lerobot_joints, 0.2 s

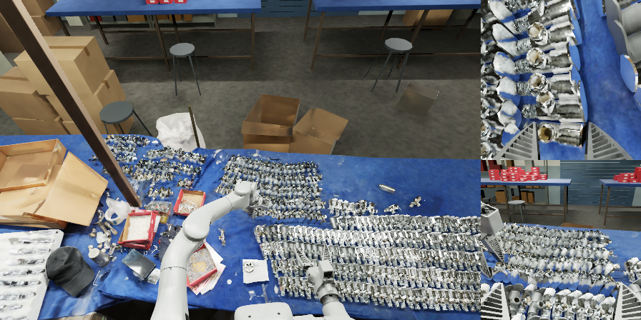R joints -128 4 8 -164 5 -18 6, 341 -263 201, 93 -1 -36, -1 -100 0, 119. L joints -35 3 112 -56 -25 27 -52, 614 -55 36, 17 -13 -98, -91 35 -21, 53. Camera -47 42 1301, 63 -3 -77, -8 -100 -3
{"right_j1.pos": -127.7, "right_j2.pos": 4.2, "right_j3.pos": 7.9, "right_j4.pos": -163.9, "right_j5.pos": 4.7, "right_j6.pos": -17.5, "right_j7.pos": 5.6, "right_grip.pos": 99, "left_j1.pos": -35.3, "left_j2.pos": 2.9, "left_j3.pos": 112.4, "left_j4.pos": -56.1, "left_j5.pos": -24.5, "left_j6.pos": 26.8, "left_j7.pos": -51.9, "left_grip.pos": 44}

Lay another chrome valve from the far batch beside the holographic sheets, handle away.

{"right_j1.pos": -127.7, "right_j2.pos": 4.2, "right_j3.pos": 7.9, "right_j4.pos": -163.9, "right_j5.pos": 4.7, "right_j6.pos": -17.5, "right_j7.pos": 5.6, "right_grip.pos": 99, "left_j1.pos": -36.1, "left_j2.pos": 3.4, "left_j3.pos": 112.6, "left_j4.pos": -57.3, "left_j5.pos": -24.5, "left_j6.pos": 27.1, "left_j7.pos": -52.1, "left_grip.pos": 29}
